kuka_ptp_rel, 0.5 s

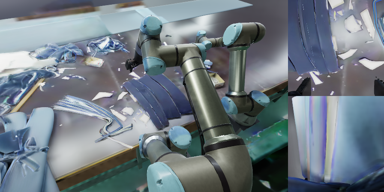R joints 71 -54 88 -125 -90 -88, 681 -389 23, 0 0 -100, -94 35 0, 76. L joints 73 -127 113 -103 -83 -15, 366 358 410, 45 0 -89, 1 100 0, 87. Camera -227 612 888, 61 -30 -74, -44 -90 0

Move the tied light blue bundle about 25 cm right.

R: PTP_REL {A1 -0.02, A2 0.00, A3 -0.05, A4 0.02, A5 0.03, A6 0.00}
R: GRIP(87.6)
L: PTP_REL {A1 0.34, A2 0.31, A3 0.25, A4 -0.15, A5 -0.22, A6 -0.19}
L: GRIP(80.6)
